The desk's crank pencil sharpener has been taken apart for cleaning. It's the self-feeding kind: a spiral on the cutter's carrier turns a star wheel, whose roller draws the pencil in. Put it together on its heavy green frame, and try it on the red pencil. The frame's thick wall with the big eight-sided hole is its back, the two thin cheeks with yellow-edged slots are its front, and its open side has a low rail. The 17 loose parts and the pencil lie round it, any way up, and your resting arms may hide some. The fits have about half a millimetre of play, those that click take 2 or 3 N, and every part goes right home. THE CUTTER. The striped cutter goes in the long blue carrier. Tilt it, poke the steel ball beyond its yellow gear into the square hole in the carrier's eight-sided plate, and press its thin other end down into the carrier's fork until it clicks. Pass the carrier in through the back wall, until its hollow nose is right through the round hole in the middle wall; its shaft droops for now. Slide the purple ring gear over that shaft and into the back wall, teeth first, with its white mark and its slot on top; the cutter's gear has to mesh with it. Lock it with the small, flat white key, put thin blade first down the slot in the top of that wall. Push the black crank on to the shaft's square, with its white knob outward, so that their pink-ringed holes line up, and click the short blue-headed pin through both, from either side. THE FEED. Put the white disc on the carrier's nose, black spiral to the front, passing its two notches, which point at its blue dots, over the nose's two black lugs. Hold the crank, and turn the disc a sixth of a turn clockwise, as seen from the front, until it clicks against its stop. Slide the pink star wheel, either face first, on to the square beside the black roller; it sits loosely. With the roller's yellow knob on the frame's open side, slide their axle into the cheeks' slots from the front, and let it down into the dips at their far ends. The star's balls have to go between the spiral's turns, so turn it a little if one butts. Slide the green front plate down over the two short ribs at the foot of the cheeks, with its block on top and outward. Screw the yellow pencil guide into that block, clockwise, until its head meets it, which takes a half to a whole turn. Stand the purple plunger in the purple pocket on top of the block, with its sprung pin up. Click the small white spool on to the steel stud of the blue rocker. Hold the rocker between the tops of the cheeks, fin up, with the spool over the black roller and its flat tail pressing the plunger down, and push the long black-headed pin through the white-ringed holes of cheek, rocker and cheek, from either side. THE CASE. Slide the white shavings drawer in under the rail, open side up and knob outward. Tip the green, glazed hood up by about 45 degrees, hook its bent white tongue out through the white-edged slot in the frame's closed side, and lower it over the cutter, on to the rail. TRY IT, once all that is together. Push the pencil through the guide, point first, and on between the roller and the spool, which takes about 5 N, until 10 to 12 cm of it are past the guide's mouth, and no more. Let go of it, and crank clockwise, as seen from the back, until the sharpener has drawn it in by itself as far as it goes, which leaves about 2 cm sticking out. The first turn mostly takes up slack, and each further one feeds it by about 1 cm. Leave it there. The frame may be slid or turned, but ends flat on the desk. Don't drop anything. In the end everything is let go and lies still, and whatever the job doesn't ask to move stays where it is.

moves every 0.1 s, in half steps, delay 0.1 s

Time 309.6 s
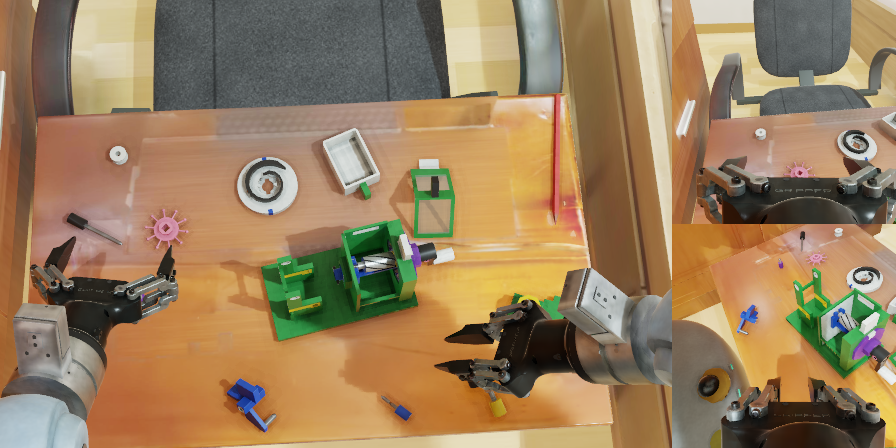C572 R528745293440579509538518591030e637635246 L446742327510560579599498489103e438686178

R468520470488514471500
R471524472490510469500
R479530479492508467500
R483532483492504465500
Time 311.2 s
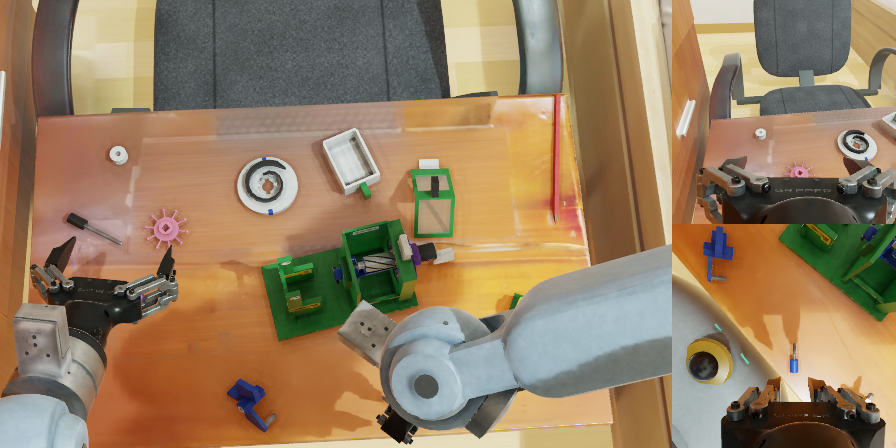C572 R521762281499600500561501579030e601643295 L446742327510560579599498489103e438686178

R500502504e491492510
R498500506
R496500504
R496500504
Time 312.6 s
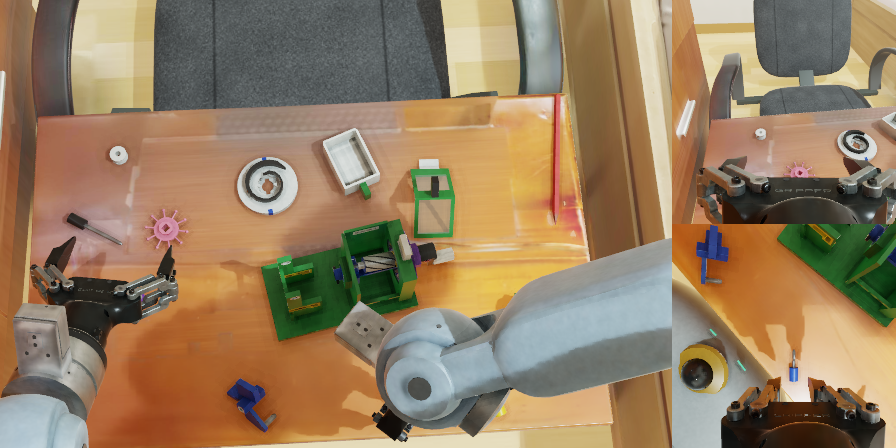C572 R520768282498600500561501579030e598644297 L446742327510560579599498489103e438686178

R506530504
R506520504
R502510498500500498470e481492513
R502504496498500498470e483490513
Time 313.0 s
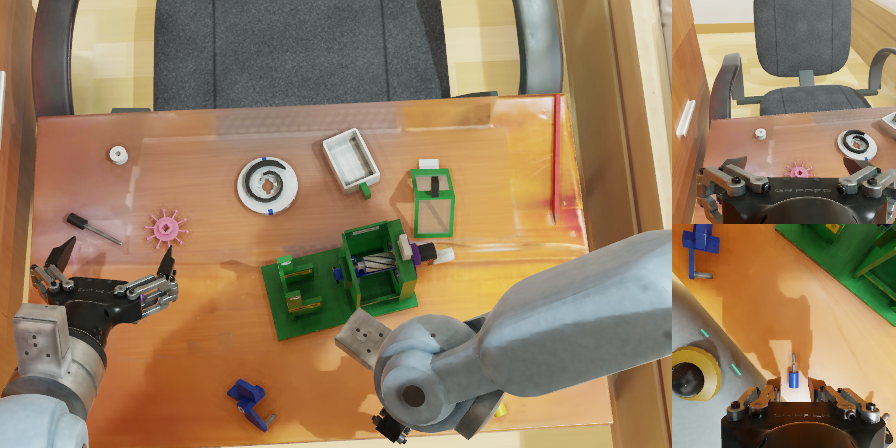C572 R521773282499600500562501579025e593643300 L446742327510560579599498489103e438686178

R502500502500500500480
R504502502500500500490
R504502498500500500490
R504500498500500500490
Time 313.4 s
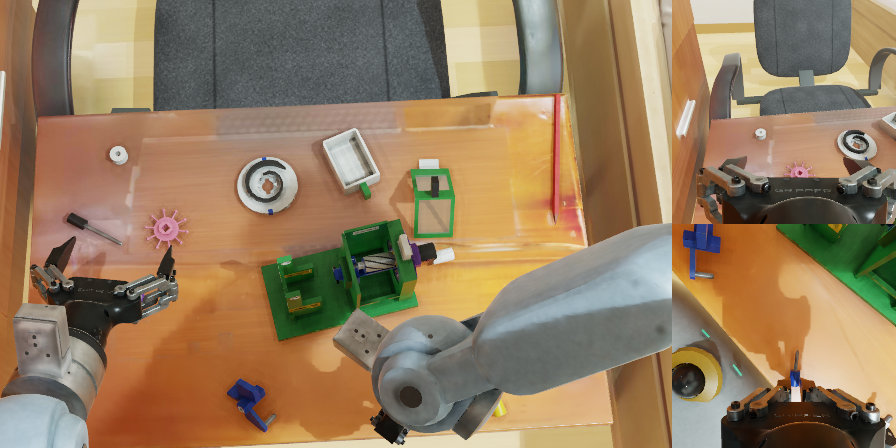C572 R521773282499600500561501579011e591642301 L446742327510560579599498489103e438686178

R502482498
R500466498
R496454500e491454522
R496454500e485448525
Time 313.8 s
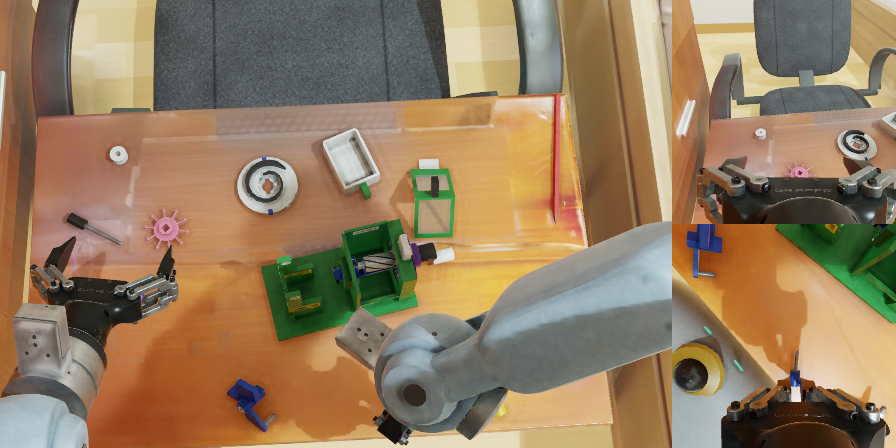C572 R521770282499600499562501578011e592640302 L446742327510560579599498489103e438686178

R498470502
R498490500
hold
hold
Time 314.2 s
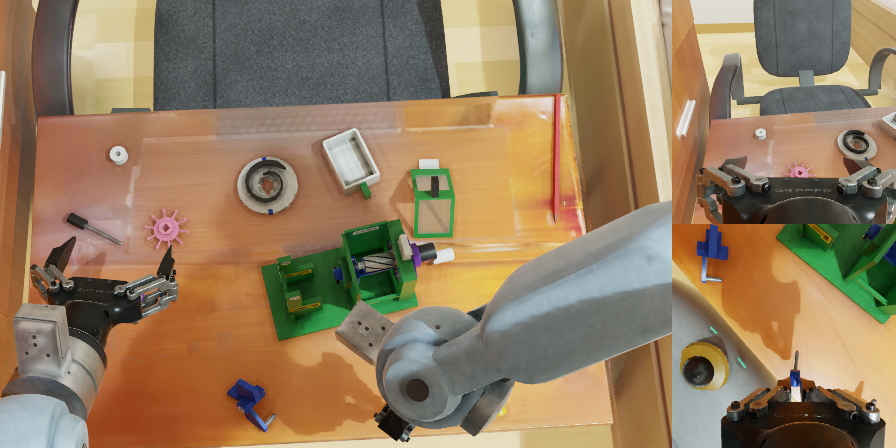C572 R521765282499600500562501579011e591634304 L446742327510560579599498489103e438686178

hold
R519494519500512500490
R542490540500526500490
R545490547502526500490
R535492554504528502490e533468490
R531490560502534502490e531468490
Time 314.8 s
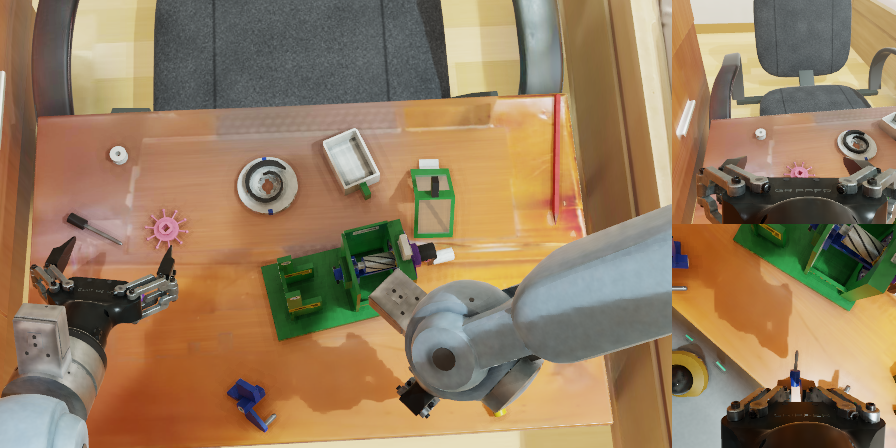C572 R528763288499600500573501569011e598630302 L446742327510560579599498489103e438686178

R529492556502526500490
R515492557504524502490
R505492558502528502490
R505492562502526502490
